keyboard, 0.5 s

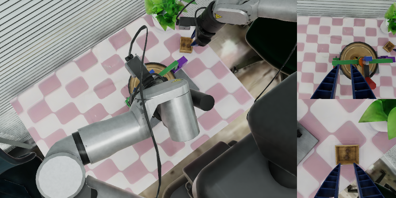R 184 1058 518, -26 96 3, 9 0 100, 28. L -23 811 244, -31 85 43, 78 -4 63, 24. Camera 1120, 0 97 25, 100 0 0

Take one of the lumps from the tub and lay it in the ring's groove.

R> a3 f27 w2 e1 x9 L> x1
